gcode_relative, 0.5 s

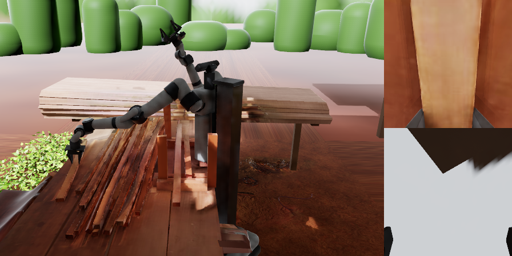R 435 -105 730, 37 40 84, -16 -86 48, 89. L 548 544 25, 7 5 -100, -68 -73 -9, 34. Base. Camera -1035 1463 853, 59 -73 -34, -78 -63 0

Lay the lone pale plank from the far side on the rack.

T2 G91 G1 X-17.5 Y-34.2 Z27.1 A-2.0 B2.5 C-2.0 S0.0
M100 (base) -0.1 0.2 0.0
